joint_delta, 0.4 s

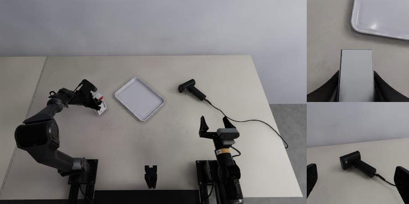R joints 3 2 1 3 12 5, 193 -295 210, 99 8 -13, 6 -98 -17, 100. L joints 10 94 -47 -45 38 80, 340 269 112, 40 -37 -84, -61 -79 5, 32. Camera -116 -29 956, 47 0 -88, 0 -100 0

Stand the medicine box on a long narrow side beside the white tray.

L407517419772541024496
